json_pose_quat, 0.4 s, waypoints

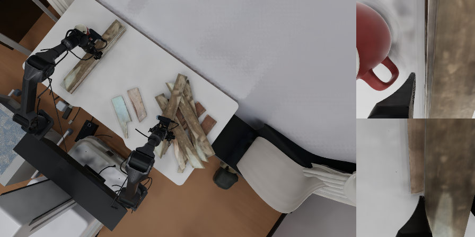R 327 -242 60, 2 -2 -100, 31 -95 2, 62. L 468 370 65, -1 2 -100, -3 -100 -2, 89. Camera 356 -325 1443, 7 5 -100, 59 -81 0
{"right": {"position": [0.327, -0.242, 0.060], "rotation": [0.011, 0.988, 0.156, 0.006], "gripper": 0.062}, "left": {"position": [0.468, 0.370, 0.065], "rotation": [0.010, -1.000, 0.016, 0.005], "gripper": 0.089}}

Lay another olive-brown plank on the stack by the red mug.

{"right": {"position": [0.327, -0.242, 0.071], "rotation": [0.010, 0.988, 0.156, 0.006], "gripper": 0.021}, "left": {"position": [0.459, 0.335, 0.104], "rotation": [0.007, -1.000, 0.001, 0.001], "gripper": 0.090}}
